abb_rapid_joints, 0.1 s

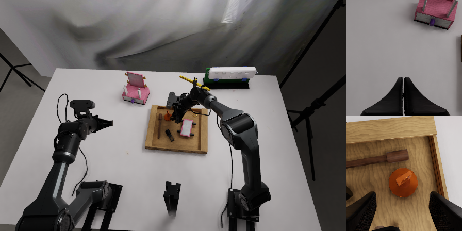R joints 27 126 -93 33 45 -72, 404 18 67, 8 49 -87, 99 -17 0, 60. L joints 11 58 -42 1 42 -2, 255 324 227, 62 6 -78, 10 -100 -1, 0. Camera -119 -6 930, 51 2 -86, 5 -100 0
T_ROB_R: MoveAbsJ [27.4,126.1,-93.5,32.7,45.1,-72.4], vmax, fine, tool0;
T_ROB_R: g_MoveTo 59.9;
T_ROB_L: MoveAbsJ [11.2,57.6,-41.8,0.9,41.8,-1.6], vmax, fine, tool0;
T_ROB_L: g_MoveTo 0.0;

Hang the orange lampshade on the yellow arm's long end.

T_ROB_R: MoveAbsJ [27.6,126.1,-93.3,32.9,44.3,-72.7], vmax, fine, tool0;
T_ROB_R: g_MoveTo 60.2;
